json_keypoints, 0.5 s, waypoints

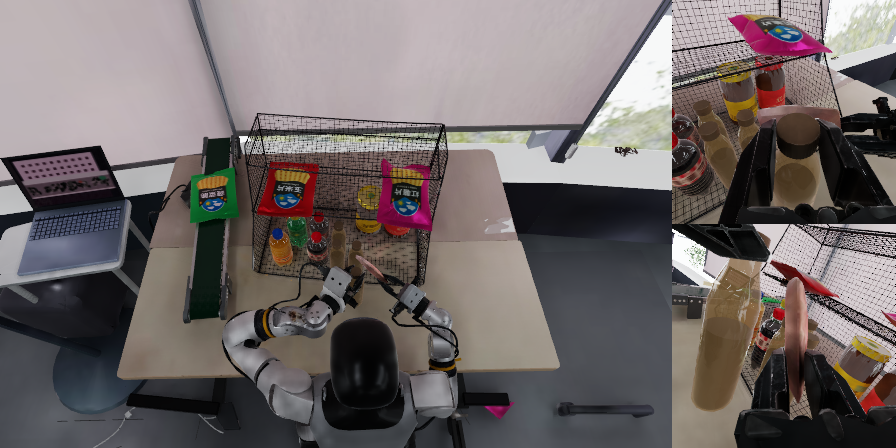R 289 -76 198, 67 74 -1, 70 -62 34, 10. L 283 -11 252, 77 -60 -19, -62 -79 0, 26. Camera -156 47 1129, 55 -1 -83, -4 -100 -1
{"right": {"points": [209.0, -165.1, 199.3, 278.4, -66.2, 193.0, 299.7, -85.2, 203.4]}, "left": {"points": [190.4, 61.5, 274.3, 268.9, -29.4, 251.6, 297.6, 7.3, 251.6]}}

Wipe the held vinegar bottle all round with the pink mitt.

{"right": {"points": [206.7, -162.0, 196.7, 279.3, -66.1, 191.4, 293.5, -78.5, 198.1]}, "left": {"points": [190.3, 61.0, 274.5, 277.1, -19.4, 251.9, 289.4, -3.6, 252.0]}}
